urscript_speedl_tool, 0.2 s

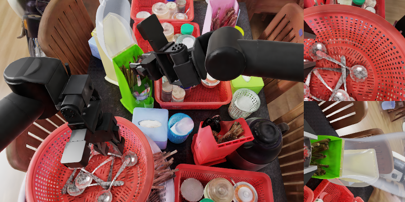R -35 566 443, -54 65 54, 71 -1 71, 43. L -106 624 191, 26 93 -26, -96 27 0, 38. Camera 880, 0 88 48, 100 0 0

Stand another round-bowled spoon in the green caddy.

speedl(in_tool([0.002, 0.001, 0.000, 0.00, 0.00, 0.00]), a=5) # right
rq_move(179) # right
speedl(in_tool([0.023, 0.012, 0.089, -0.45, -0.50, 0.91]), a=5) # left
rq_move(160) # left
